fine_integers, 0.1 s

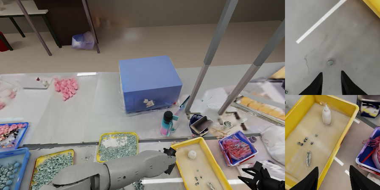R 306 -424 201, 51 47 -72, 68 -73 0, 45. L 377 -51 48, 2 1 -100, -60 -80 -1, 27. Base. Camera 160 62 995, 64 1 -76, -1 -100 -2
30626,-42359,20097,-24980,-9761,-10109,4499,37669,-5051,4783,-29685,9960,-203,2655,0,0,0

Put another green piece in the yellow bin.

30627,-42355,20097,-24973,-9738,-10109,4542,37638,-4823,4228,-29640,10038,-114,2814,0,0,0
